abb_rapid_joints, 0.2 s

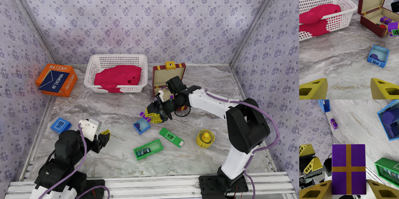R joints 30 103 70 -33 -57 44, 265 7 150, -22 84 -50, -16 -54 -83, 34. L joints -22 14 19 -29 7 3, 200 209 174, 80 -43 -42, -47 -88 0, 46. Camera -122 35 848, 57 -4 -82, -4 -100 2
T_ROB_R: MoveAbsJ [29.6,103.2,69.6,-32.6,-57.2,44.2], vmax, fine, tool0;
T_ROB_R: g_MoveTo 33.5;
T_ROB_L: MoveAbsJ [-21.8,14.3,18.8,-29.4,7.3,3.0], vmax, fine, tool0;
T_ROB_L: g_MoveTo 46.1;

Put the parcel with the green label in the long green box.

T_ROB_R: MoveAbsJ [31.2,101.2,67.2,-36.4,-49.7,15.1], vmax, fine, tool0;
T_ROB_R: g_MoveTo 22.6;
T_ROB_L: MoveAbsJ [-8.2,26.4,27.8,-46.0,8.0,1.0], vmax, fine, tool0;
T_ROB_L: g_MoveTo 58.0;
